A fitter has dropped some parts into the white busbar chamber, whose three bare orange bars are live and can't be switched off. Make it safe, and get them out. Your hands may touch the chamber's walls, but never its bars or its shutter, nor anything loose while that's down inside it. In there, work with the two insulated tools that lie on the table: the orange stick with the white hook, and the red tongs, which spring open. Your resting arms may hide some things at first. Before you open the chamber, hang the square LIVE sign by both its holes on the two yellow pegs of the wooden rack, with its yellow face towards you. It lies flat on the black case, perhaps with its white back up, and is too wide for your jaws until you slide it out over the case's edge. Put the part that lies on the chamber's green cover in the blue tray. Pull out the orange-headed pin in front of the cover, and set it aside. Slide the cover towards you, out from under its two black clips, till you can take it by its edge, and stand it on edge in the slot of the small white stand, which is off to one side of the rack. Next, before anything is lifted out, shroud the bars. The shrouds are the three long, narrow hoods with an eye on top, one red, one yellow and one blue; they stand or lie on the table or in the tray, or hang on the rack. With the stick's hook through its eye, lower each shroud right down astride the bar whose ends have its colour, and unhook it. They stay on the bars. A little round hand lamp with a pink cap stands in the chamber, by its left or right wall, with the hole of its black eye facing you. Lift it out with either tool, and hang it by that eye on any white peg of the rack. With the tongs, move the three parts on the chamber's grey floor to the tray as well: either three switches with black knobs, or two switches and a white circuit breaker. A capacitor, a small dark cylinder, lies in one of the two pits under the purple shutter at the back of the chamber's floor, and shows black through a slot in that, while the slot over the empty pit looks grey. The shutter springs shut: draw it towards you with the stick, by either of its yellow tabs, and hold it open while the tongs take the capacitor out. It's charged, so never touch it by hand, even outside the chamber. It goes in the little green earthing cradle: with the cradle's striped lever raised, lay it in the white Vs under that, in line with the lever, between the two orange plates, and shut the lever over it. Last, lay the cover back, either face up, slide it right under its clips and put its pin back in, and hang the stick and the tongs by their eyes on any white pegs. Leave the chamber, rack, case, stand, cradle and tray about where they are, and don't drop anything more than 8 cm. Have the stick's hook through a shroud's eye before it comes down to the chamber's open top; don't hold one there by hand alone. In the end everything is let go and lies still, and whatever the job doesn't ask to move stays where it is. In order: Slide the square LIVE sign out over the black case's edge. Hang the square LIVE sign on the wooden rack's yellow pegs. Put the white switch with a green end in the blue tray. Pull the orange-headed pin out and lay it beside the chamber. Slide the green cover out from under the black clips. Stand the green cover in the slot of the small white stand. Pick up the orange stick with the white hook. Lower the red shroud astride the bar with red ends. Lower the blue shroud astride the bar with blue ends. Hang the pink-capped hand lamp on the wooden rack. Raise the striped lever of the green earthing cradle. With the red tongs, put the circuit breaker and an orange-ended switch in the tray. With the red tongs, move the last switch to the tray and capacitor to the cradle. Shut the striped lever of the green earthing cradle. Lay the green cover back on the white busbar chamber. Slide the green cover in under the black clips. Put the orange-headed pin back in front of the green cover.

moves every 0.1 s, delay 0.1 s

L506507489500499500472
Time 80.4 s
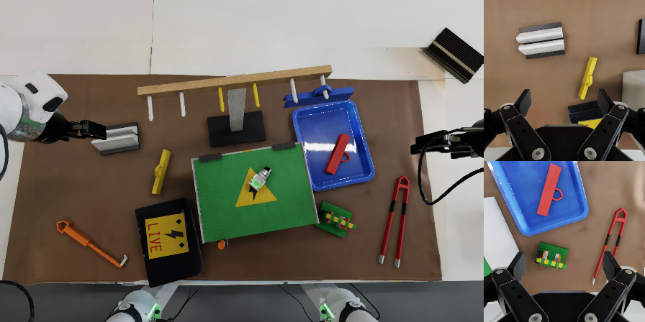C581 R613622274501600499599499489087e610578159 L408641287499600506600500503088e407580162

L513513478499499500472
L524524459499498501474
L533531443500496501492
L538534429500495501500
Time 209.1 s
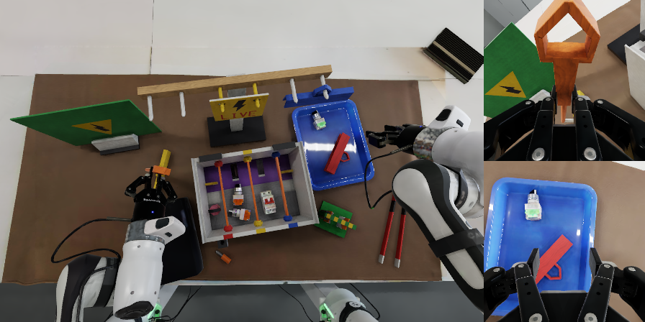C581 R612666300488590542596500529059e611578159 L444663269488552585585550482020e448591114

L504491500500500496490
L500489501499500494490
L498489502498500493490
L496491502497500491490
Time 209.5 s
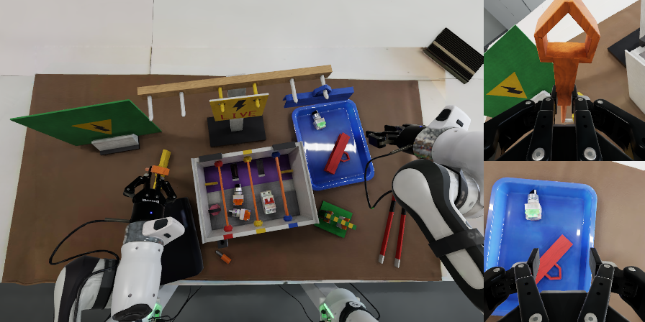C581 R612666300488590542596500529059e611578159 L443660269488551585586548483020e446591113

L496494503496502490490
L493495505495503487490
L489495506494503485490
L485496507493504484490
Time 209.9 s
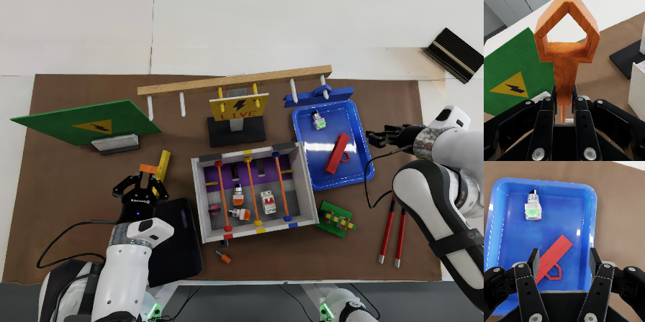C581 R612666300488590542596500529059e611578159 L440654269491552585591538486020e439587112

L484497508492505484490
L485497509492505484490
L486496510493505485490
L486491511494504486490
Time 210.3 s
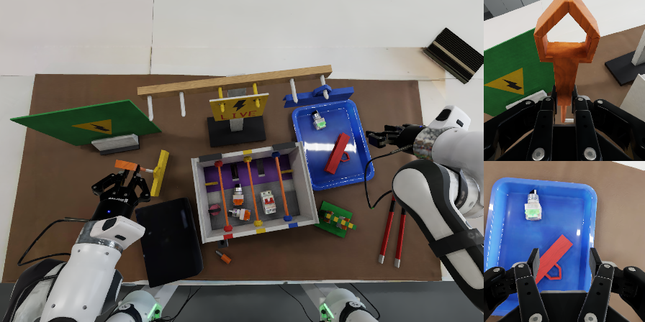C581 R612666300488590542596500529059e611578159 L433649270502556583597520484020e420581113

L486486512494504487490
L486481513495503488490
L485478513495503488490
L487479511496503490490
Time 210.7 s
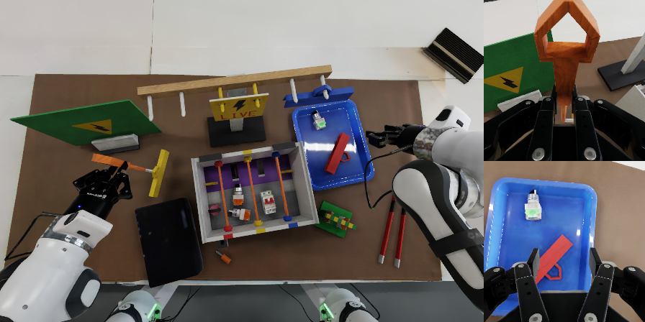C581 R612666300488590542596500529059e611578159 L427644272512559580598503483020e404579114

L488480508497503492490
L493487504498503496490
L497493502499503499490
L500498501499503502490
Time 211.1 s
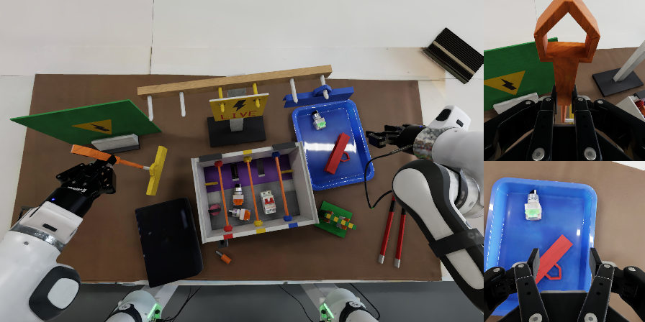C581 R612666300488590542596500529059e611578159 L423638274518559578598492483020e395580115

L501501501499504503490
L501502501500503503490
L500501502500503503490
L500501502500503502490
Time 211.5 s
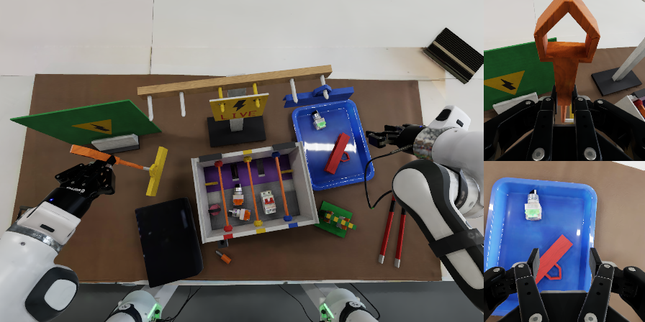C581 R612666300488590542596500529059e611578159 L424638274519560578598493481020e394580114

L499501502
L499500502
hold
hold
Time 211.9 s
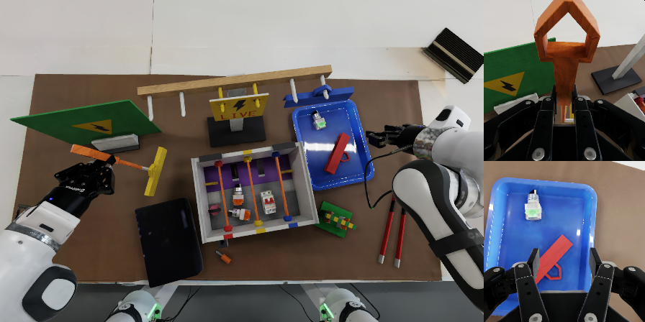C581 R612666300488590542596500529059e611578159 L423638274520560578598494479020e393580115

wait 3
L500504501
L500507501
L500509501
L500512501
L500514501
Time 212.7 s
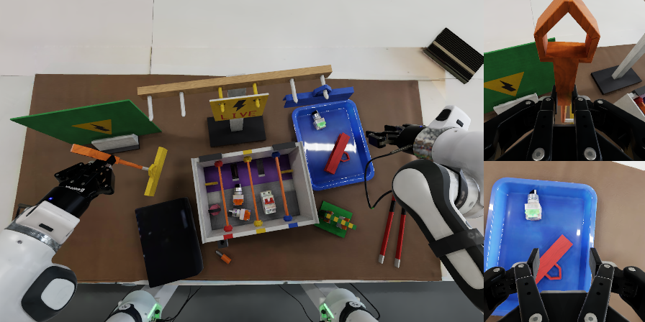C581 R612666300488590542596500529059e611578159 L423638274521560577598494479020e393580115

L500514501
L500514502
L499514502
L499513502
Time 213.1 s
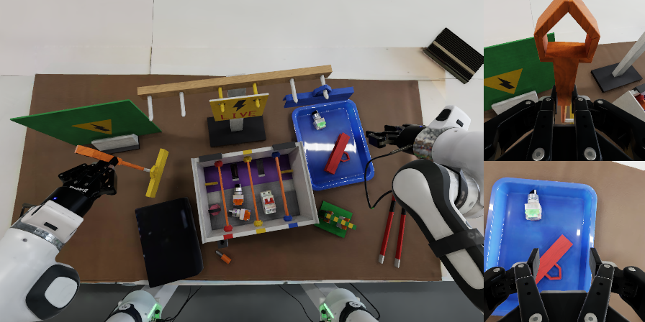C581 R612666300488590542596500529059e611578159 L424641273521561577598493479020e393580116

L499513502
L499513502
L499512502
L499513502
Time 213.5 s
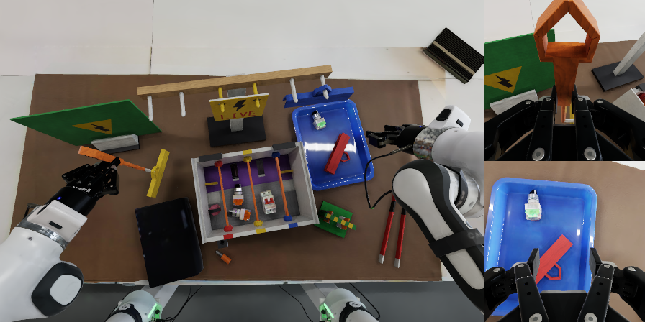C581 R612666300488590542596500529059e611578159 L424643273521561577598493479020e392579117

L499513502
L499513502
L499513502
L500514502
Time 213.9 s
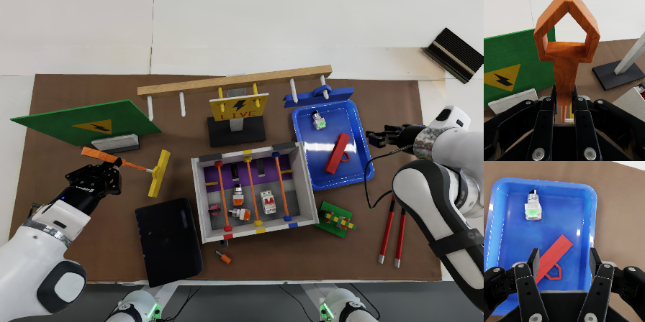C581 R612666300488590542596500529059e611578159 L424646274521561577598493479020e392579119

L500513502
L500513502
L499513502
L499512501
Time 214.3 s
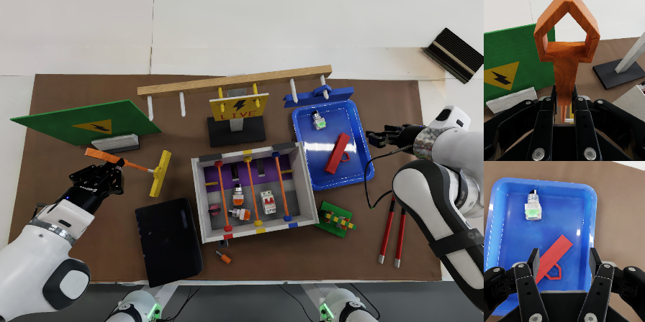C581 R612666300488590542596500529059e611578159 L424648274521561577598493479020e392579120

L499513501
L499513501
L499512501
L499512501
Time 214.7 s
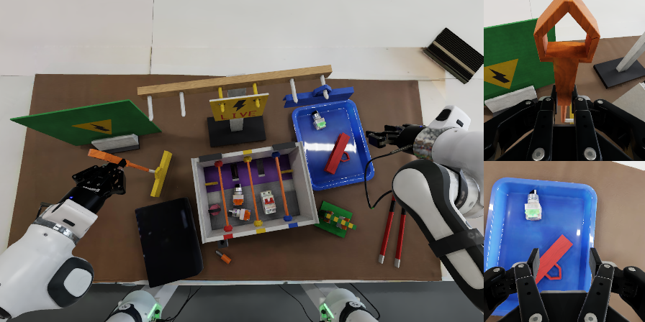C581 R612666300488590542596500529059e611578159 L424651274521561577598493479020e392579122

L499513501
L499511501
L499512501
L499512501
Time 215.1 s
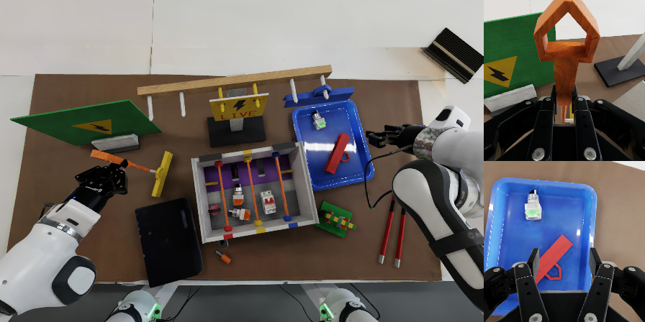C581 R612666300488590542596500529059e611578159 L424653274521561577598493479020e391578123

L499510501
L500511501
L500511501
L500512501
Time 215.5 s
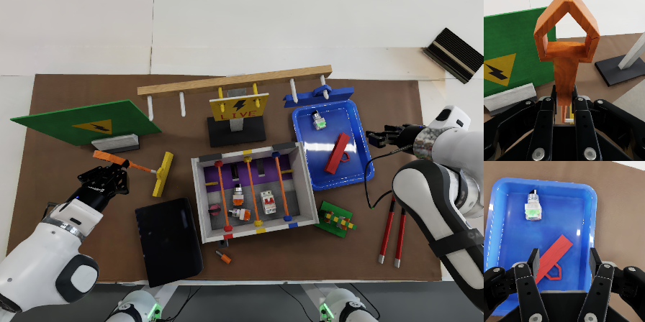C581 R612666300488590542596500529059e611578159 L424656274521561576597493479020e391578125

L499513501
L499513501
L499513501
L499512501
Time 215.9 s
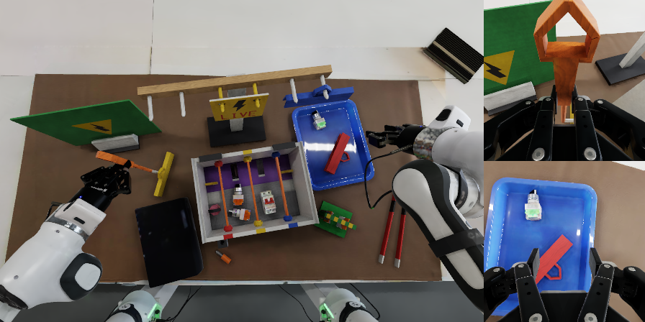C581 R612666300488590542596500529059e611578159 L424658274521561577598493479020e391578127

L499512500
L499512500
L499511500
L500511500
